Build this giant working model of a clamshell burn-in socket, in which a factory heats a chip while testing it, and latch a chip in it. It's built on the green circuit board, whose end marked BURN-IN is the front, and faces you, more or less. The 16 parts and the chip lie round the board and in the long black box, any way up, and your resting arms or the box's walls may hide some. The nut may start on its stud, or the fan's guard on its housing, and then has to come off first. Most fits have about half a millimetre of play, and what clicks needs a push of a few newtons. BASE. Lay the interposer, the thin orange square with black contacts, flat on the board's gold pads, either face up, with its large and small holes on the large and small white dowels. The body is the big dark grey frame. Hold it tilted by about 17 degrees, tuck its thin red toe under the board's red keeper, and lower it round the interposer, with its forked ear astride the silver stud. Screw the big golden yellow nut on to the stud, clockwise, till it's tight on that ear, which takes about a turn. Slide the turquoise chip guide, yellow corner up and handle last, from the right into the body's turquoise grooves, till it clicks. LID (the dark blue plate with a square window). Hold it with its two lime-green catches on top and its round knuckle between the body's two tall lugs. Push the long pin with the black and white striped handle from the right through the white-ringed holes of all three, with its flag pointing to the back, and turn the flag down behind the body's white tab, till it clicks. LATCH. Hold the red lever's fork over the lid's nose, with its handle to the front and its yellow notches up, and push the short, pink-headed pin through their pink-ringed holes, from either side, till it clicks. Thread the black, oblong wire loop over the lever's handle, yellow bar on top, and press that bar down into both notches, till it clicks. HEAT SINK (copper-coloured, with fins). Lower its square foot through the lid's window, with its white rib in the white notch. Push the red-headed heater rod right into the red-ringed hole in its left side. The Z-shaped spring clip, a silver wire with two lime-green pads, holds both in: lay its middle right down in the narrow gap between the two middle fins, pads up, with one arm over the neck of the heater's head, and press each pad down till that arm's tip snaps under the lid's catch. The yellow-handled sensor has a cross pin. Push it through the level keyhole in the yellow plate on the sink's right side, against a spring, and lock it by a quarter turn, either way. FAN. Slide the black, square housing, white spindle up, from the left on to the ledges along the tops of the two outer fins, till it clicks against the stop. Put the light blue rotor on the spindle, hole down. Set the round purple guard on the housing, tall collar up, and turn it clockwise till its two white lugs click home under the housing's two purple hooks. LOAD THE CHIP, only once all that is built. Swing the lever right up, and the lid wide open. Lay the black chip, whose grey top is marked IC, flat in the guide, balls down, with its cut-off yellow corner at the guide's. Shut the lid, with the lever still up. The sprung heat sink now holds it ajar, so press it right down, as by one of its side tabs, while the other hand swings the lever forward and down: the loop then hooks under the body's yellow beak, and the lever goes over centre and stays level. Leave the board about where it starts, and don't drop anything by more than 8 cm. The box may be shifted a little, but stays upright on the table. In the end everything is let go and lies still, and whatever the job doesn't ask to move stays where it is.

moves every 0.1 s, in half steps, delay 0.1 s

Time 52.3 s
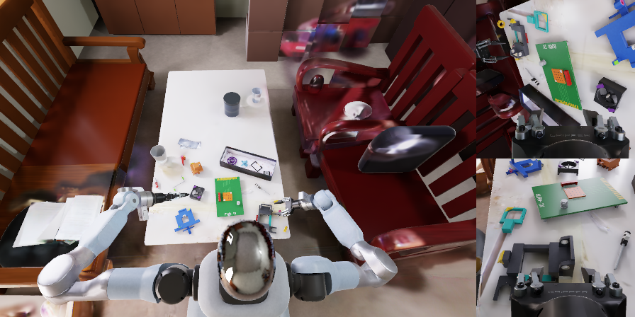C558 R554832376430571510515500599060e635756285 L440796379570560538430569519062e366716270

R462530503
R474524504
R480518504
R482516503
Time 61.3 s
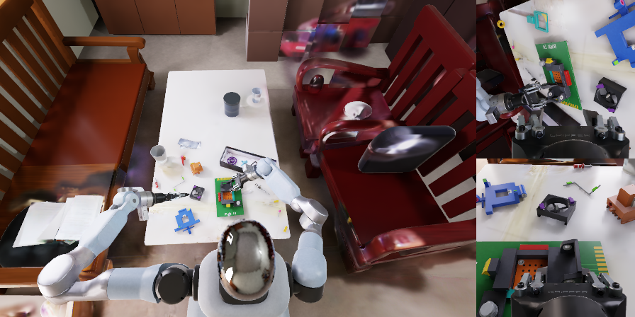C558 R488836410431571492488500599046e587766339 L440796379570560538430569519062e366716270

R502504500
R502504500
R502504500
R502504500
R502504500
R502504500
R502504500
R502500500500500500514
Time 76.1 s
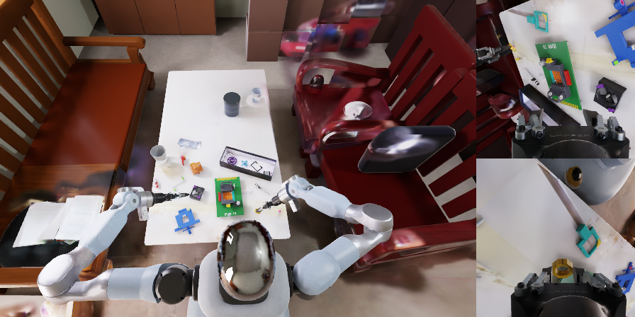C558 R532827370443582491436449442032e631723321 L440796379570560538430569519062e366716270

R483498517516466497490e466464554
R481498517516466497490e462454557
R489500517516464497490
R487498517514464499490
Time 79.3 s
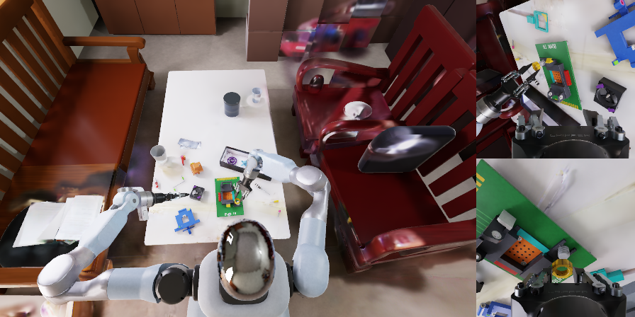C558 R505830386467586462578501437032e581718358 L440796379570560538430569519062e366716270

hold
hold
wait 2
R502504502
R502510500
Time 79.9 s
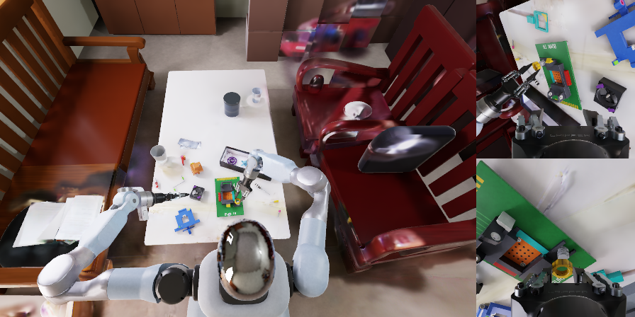C558 R505830386467586462577502437032e581719358 L440796379570560538430569519062e366716270

R502512500
R502512502
R502512502
R502512500
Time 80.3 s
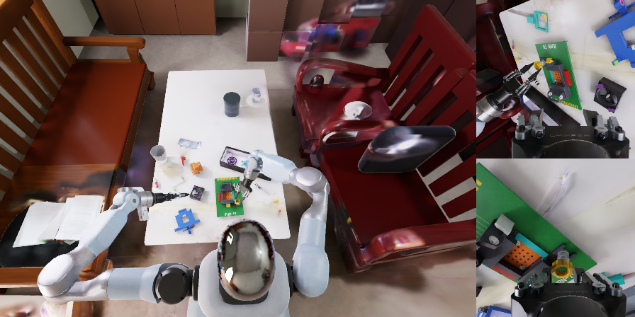C558 R505832386467586462577501437032e581720358 L440796379570560538430569519062e366716270

R504512500
R502512500e506518496
R502512500e506518496
R500510500
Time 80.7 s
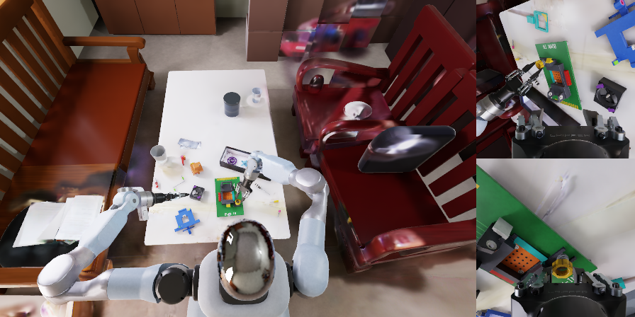C558 R506834387467587462578501437032e581722358 L440796379570560538430569519062e366716270

R500500500
hold
R500500500
hold
R502498500
R504496498
R504502498
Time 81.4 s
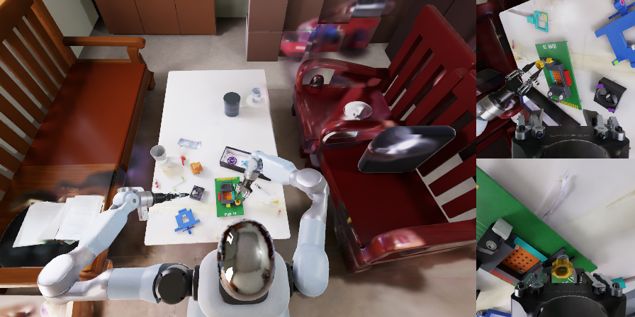C558 R506834386467586462577502437032e581723358 L440796379570560538430569519062e366716270

R502508500
R502510500
R502510500
R500500500
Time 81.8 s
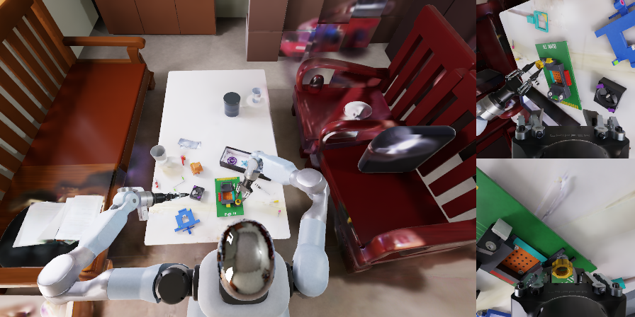C558 R506834387467586462578502437032e582723357 L440796379570560538430569519062e366716270

hold
R500500500
hold
R500498498
R500496498500502502490
R500502498
R502508500
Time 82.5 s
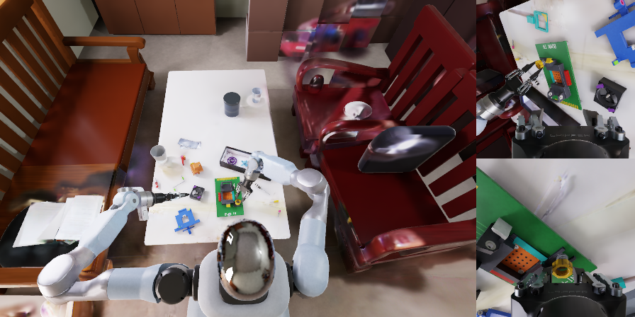C558 R506834387466586462577502436032e582723357 L440796379570560538430569519062e366716270

R500508498
R500510498
R498510498
R500510500
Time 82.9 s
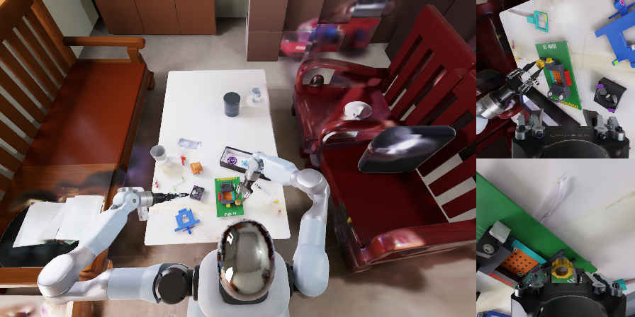C558 R506835387466586462577502436032e582724357 L440796379570560538430569519062e366716270

R500510500
R500508500
R500500500
hold
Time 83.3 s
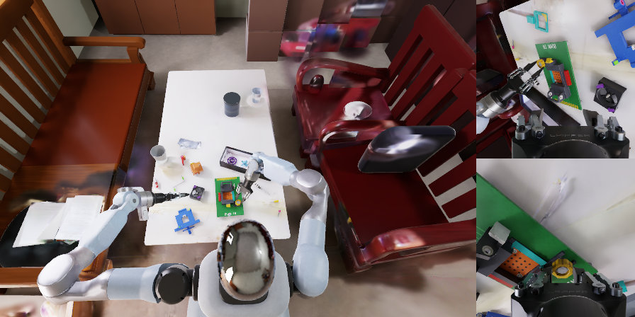C558 R506836387466586462577502436032e582724357 L440796379570560538430569519062e366716270

R500498500
R502498498
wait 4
R498498500500516500490
R496500500500532500490
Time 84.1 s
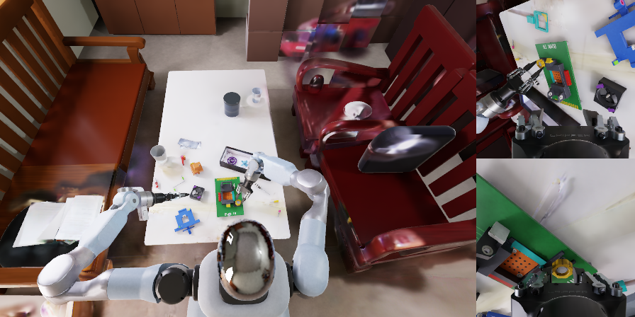C558 R506836387465586464574502432032e584724357 L440796379570560538430569519062e366716270

R496498498500536500490
R494498496500536500490
R494498496500536500490
R496498498500536502490
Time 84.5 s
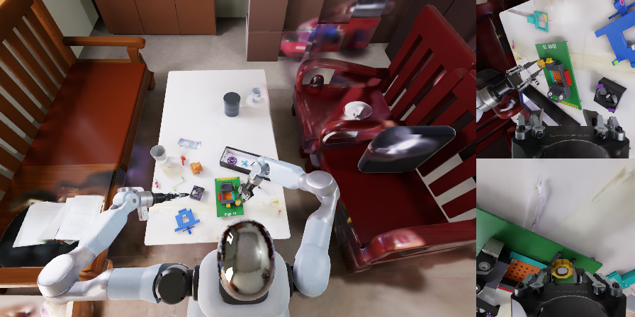C558 R506836387457587475552501415032e593722353 L440796379570560538430569519062e366716270

R496498498500538502490
R494498496500538502490
R494498496500536502490
R494498496500536502490
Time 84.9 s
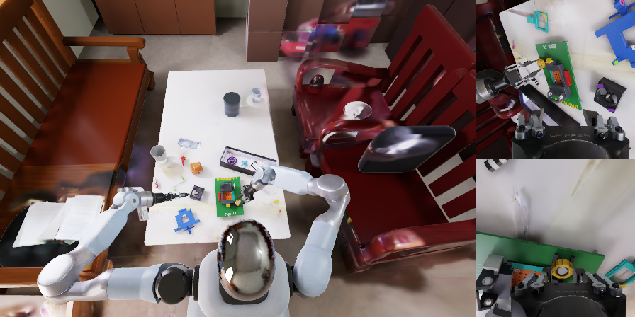C558 R506836387451586488526502404032e602722349 L440796379570560538430569519062e366716270

R494498498500536502490
R494498498500536502490
R494498496500538500490
R494498496500538500490
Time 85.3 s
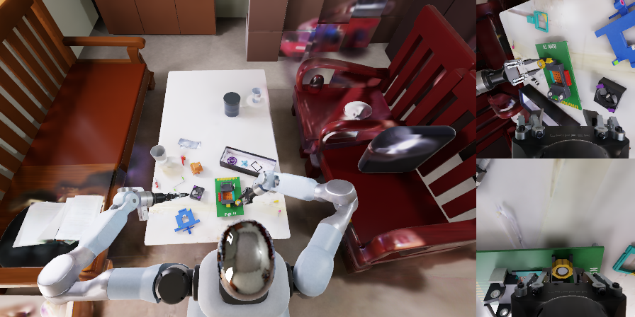C558 R506836387450586500502501400032e608724345 L440796379570560538430569519062e366716270

R494498496500536502490e528530474
R494498498500536502490e526530476
R494498498500536502490
R494498498502536502490
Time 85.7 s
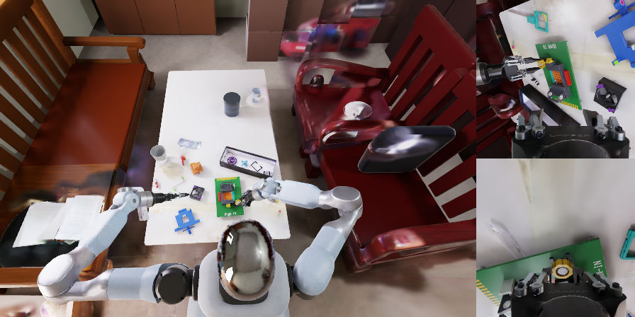C558 R506836387452587514474501403032e613729340 L440796379570560538430569519062e366716270

R494498496502536502490
R494498496500536502490e502514494
R494498498500536502490e496508502
R494498498500536500490
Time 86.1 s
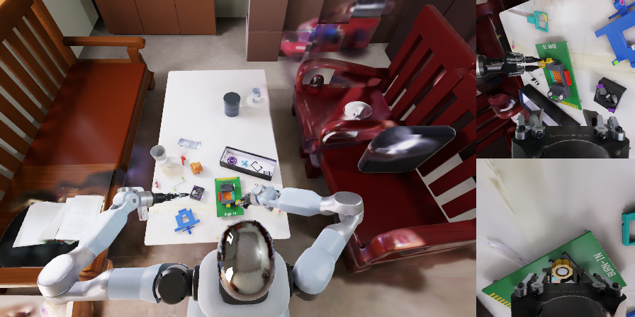C558 R506836387459586529445502416032e615735337 L440796379570560538430569519062e366716270

R494498498500536500490
R494498498500536502490
R494498498500538502490e483520507
R494498498500538502490e477520510
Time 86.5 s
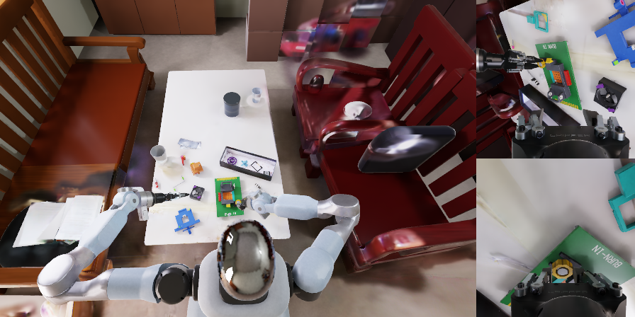C558 R506837386467586538426502432032e613740337 L440796379570560538430569519062e366716270

R496498500502536500490
R496496500502536500490
R496496500500536502490
R498496502500538502490
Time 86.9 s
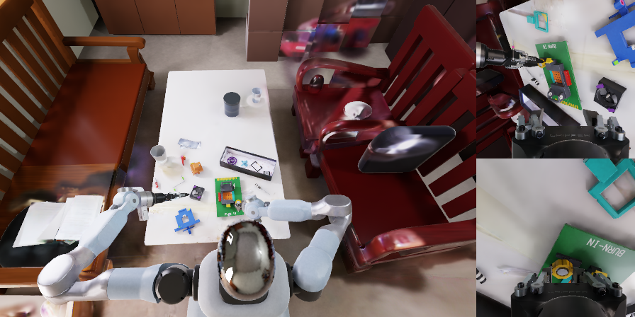C558 R506837386479586546411502455032e608745339 L440796379570560538430569519062e366716270

R496496502500538502490
R496496502500538502490
R496496504502538500490
R496496504502538500490
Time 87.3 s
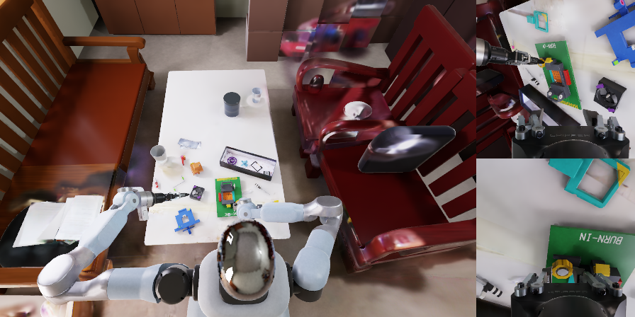C558 R507837386494586550401503485032e600753341 L440796379570560538430569519062e366716270

R494498504500538502490
R494498504500538502490
R494498504500538502490
R492498503500538502490e446496526
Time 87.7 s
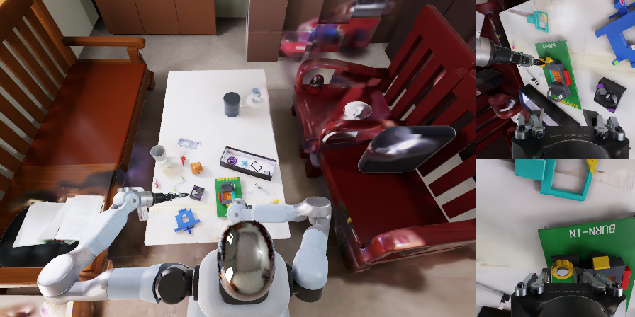C558 R507837386509586550401503512032e590755345 L440796379570560538430569519062e366716270

R492498503502540502490e438444553
R494496504502538500490
R494496504502518498490
R494496504
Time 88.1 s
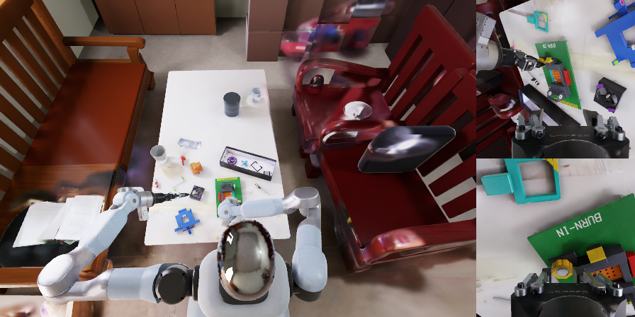C558 R506837386520586547406502535032e580750351 L440796379570560538430569519062e366716270

R496496506
R496498506
R496498506
R496496506
R496496504
R496498504
R498498502500500502514
R502498500500500500513
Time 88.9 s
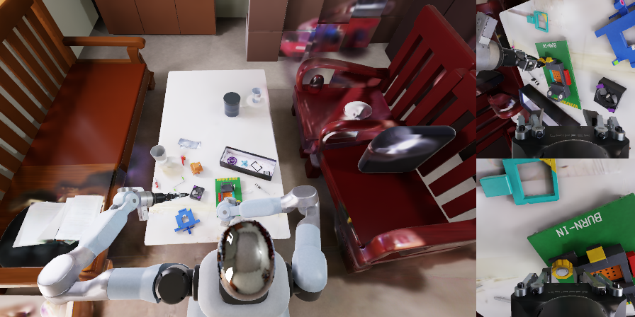C558 R506837386520586547407503536032e579748352 L440796379570560538430569519062e366716270

R502498500500498500511
R502500496e500486506
R500504494498484500500e514476505
R500504496500468500500
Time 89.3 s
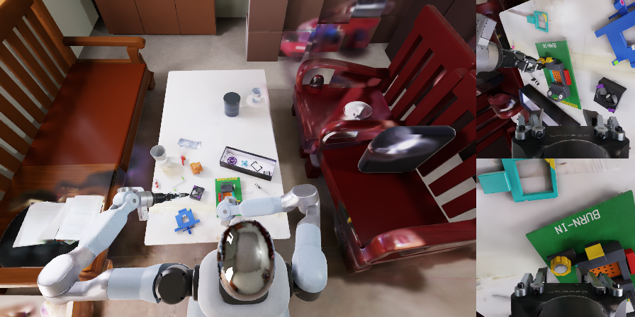C558 R506836387518586548405502532043e581746352 L440796379570560538430569519062e366716270

R500504496500462500500
R500502494498462500500
R501502490498462500500e536456501
R503502490498462500500e536454501
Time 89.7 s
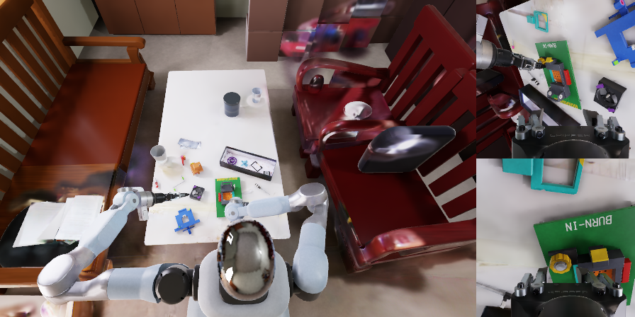C558 R506836388505586552400501508043e587741352 L440796379570560538430569519062e366716270

R503502490498460498500
R505504490498462498500
R505504490498462498500
R507504492498462498500
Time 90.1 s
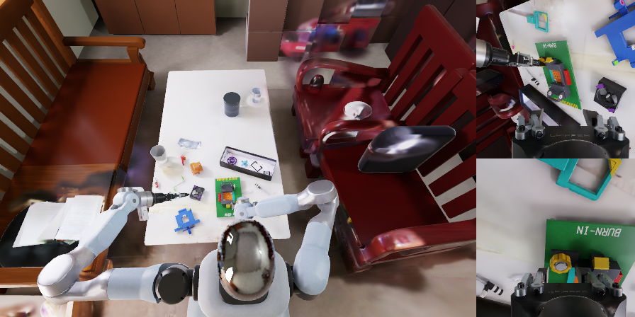C558 R505836387491586551402502480043e595733351 L440796379570560538430569519062e366716270

R507504492498464500500
R505504492498464500500
R505504492498464498500
R505506492498464498500e529484484
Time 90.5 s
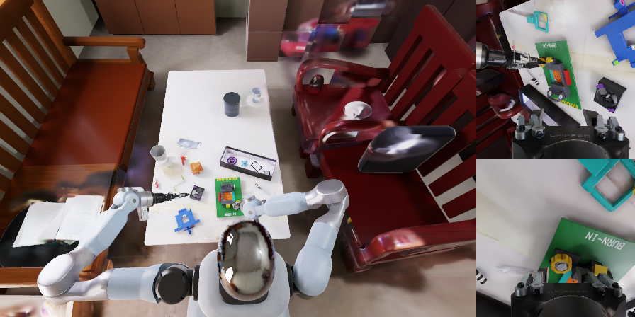C558 R505836387475586545413501450043e602726348 L440796379570560538430569519062e366716270

R508506497500464498500e529486484
R510506499500466498500
R510504499498466498500
R510504501498464498500
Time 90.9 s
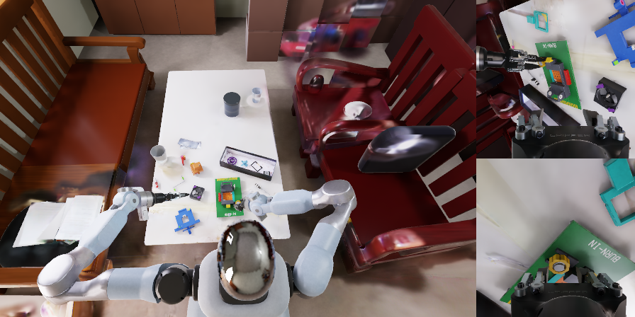C558 R504836386465586538428501431043e606723346 L440796379570560538430569519062e366716270

R512506503500464498500
R514506503500466498500
R514506503500466498500
R512506505500466498500
